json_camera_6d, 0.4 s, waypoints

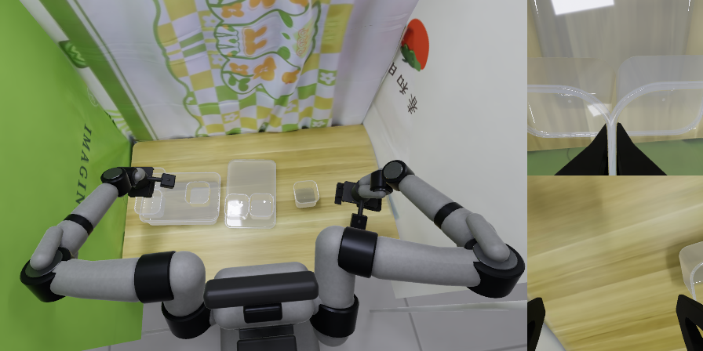R 288 90 1008, 1 41 91, -98 -18 9, 89. L -390 55 1078, 1 42 91, -1 91 -42, 3. Camera 1126, -2 -41 -91
{"right": {"position": [0.288, 0.090, 1.008], "rotation": [-0.200, 0.896, -0.396, -0.980, -0.177, 0.093], "gripper": 0.089}, "left": {"position": [-0.390, 0.055, 1.078], "rotation": [1.000, 0.002, -0.015, -0.008, 0.909, -0.416], "gripper": 0.003}}

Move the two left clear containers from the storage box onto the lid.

{"right": {"position": [0.288, 0.090, 1.008], "rotation": [-0.200, 0.896, -0.396, -0.980, -0.178, 0.093], "gripper": 0.089}, "left": {"position": [-0.391, 0.048, 1.069], "rotation": [1.000, 0.000, -0.012, -0.005, 0.913, -0.407], "gripper": 0.000}}
